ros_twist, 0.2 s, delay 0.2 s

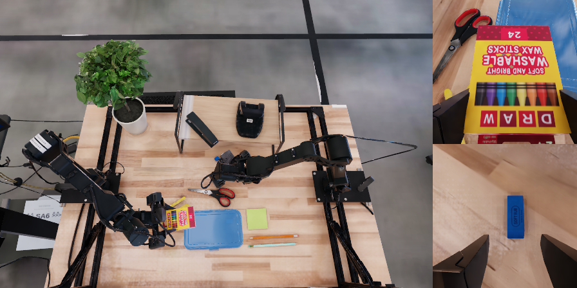R 81 -32 49, 49 36 -79, 59 -81 0, 41. L -139 155 101, 11 -73 -67, -99 -15 0, 65. Camera -291 14 1051, 42 -1 -91, -1 -100 1

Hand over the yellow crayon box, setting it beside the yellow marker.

right_twist: {linear: {x: 0.005, y: 0.001, z: -0.005}, angular: {x: 0.02, y: -0.02, z: -0.06}}
right_gripper: {position: 0.040}
left_twist: {linear: {x: -0.034, y: 0.044, z: -0.003}, angular: {x: -0.01, y: 0.01, z: 0.07}}
left_gripper: {position: 0.053}
